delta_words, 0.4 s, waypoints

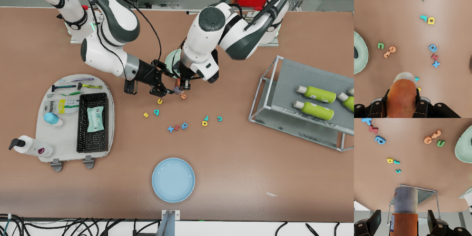R -14 775 414, 77 64 -1, 1 0 100, 75. L 24 765 413, -17 98 0, -1 0 -100, 39. Camera 1035, 1 95 33, 100 -1 0

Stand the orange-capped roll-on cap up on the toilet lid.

R right 20 down 23 tipaway 0 close 1 L tipaway 0 close 39
